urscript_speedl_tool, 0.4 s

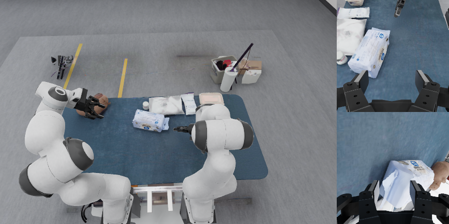R 74 1145 618, -77 58 27, -63 -74 -23, 43. L -384 903 609, 71 70 6, 7 1 -100, 64. Camera 1258, 1 83 56, 100 -1 0

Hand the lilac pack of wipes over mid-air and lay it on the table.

speedl(in_tool([0.002, -0.019, 0.042, -0.12, -0.28, 0.39]), a=5) # right
rq_move(127) # right
speedl(in_tool([-0.006, -0.030, -0.025, 0.00, 0.22, -0.01]), a=5) # left
rq_move(63) # left
